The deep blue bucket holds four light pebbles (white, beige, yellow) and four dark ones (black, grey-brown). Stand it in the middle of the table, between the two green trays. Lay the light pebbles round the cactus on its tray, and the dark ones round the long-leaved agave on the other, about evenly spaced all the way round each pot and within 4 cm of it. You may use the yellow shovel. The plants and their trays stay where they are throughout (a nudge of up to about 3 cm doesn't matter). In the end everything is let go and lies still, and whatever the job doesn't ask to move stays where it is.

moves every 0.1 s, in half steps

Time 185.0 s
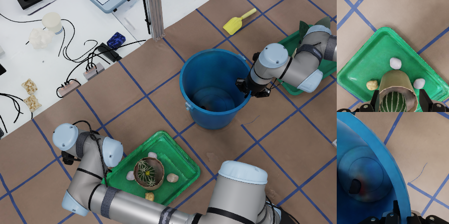C568 R558810391492600504592509463008 L430810325521598499506500600058

R500462500
R499454502
R499454502
R499454502
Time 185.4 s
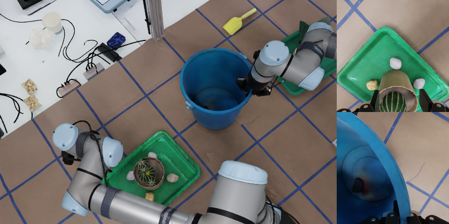C568 R558807391493600503593508463007 L430810325521598499506500600058

R499464502
R499472502
R497480500
R497484500
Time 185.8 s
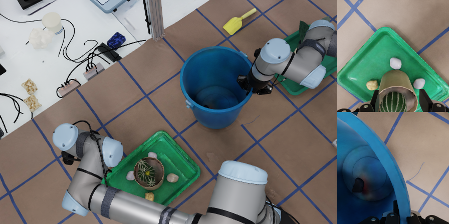C568 R558804391493600503593508463007 L430810325521598499506500600058

R497488500
R497490500
R497490500
R499492502
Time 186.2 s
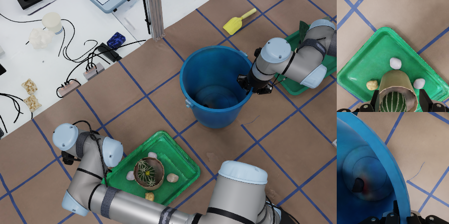C568 R558803391493600503592508463007 L430810325521598499506500600058

R499496502
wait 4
R506502499
R511502496
R520502497498494499493
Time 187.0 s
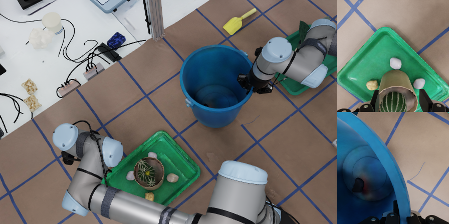C568 R558802391492600504593509463007 L430810325521598499506500600058

R528502496498488499493
R533502502498482499493
R540502507498476499493
R542502511500472500493
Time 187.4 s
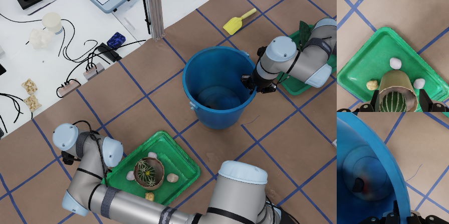C568 R562802391492600503595508469007 L430810325521598499506500600058

R543502512500468500493
R544502515500466500493
R542502517500466500493
R542502517500464500493
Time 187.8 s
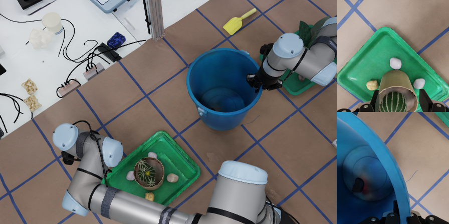C568 R567802393491600502598509483007 L430810325521598499506500600058

R541504518500464500493
R541506518498462499493
R541506518498460499493
R541510518498460499493
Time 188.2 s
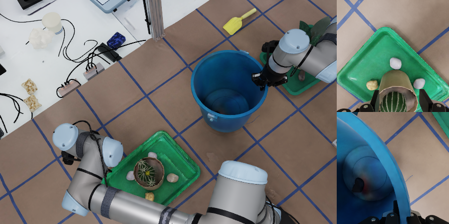C568 R572802395491600500600509498007 L430810325521598499506500600058

R542512517498462499493
R538516509500470500493
R536518502500478500493
R525522496500486500493
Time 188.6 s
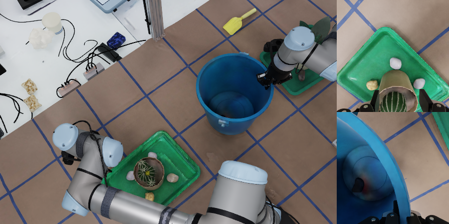C568 R576804397492600499599508512007 L430810325521598499506500600058

R515522496500492500493
R510522497
R504522498
R503520500
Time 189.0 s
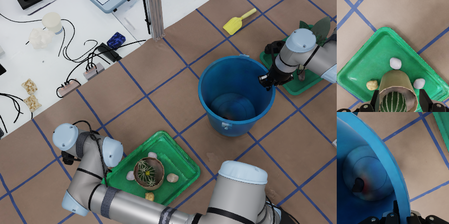C568 R578806397492600499599509514007 L430810325521598499506500600058

R501520498
R501518498
R501518498
R501518498
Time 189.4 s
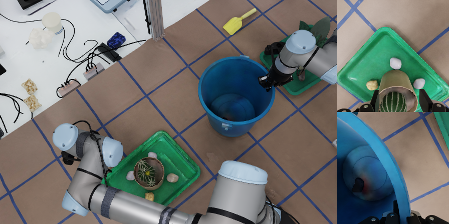C568 R578808397491600499599509514008 L430810325521598499506500600058

R500516500
R500514500
R501514498
R501512498
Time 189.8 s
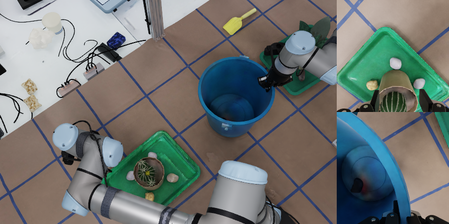C568 R578809397491600499599509514007 L430810325521598499506500600058

R501510498
R501508498498500499540
R501506498498500499540
R501506498498500499540
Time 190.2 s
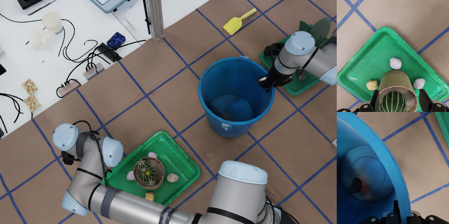C568 R578809397491600499599509514012 L430810325521598499506500600058

R501504498498500499540
R501504498498500499532
R501502498500500500517
hold
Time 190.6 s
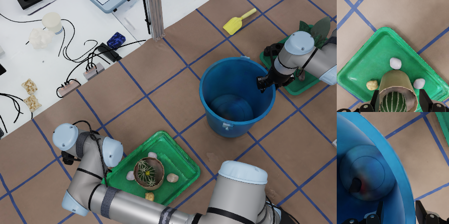C568 R578810397492600498599509514048 L430810325521598499506500600058

hold
hold
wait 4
R502482501
R503468500
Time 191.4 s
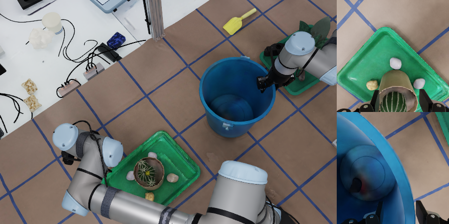C568 R578809397491600499599509514048 L430810325521598499506500600058

R498436499
R492408497
R461388488500510497522
R433378480498520496522
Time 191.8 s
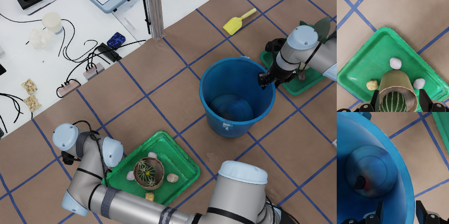C568 R576800396491600499599509513048 L430810325521598499506500600058

R427398481498530493522
R432426481498538493522
R442452484497544490512
R450468487499548492500
